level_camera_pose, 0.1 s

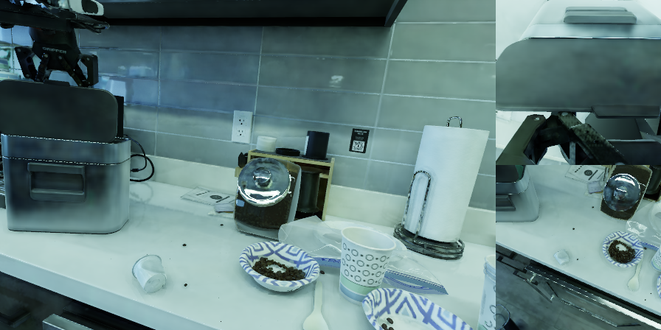R -396 2 586, -4 95 30, -99 0 -12, 68. Camera 300, 2 18 98, 99 -10 0
R401501397496595530401500488068

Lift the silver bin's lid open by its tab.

R407497388494595532401498487068
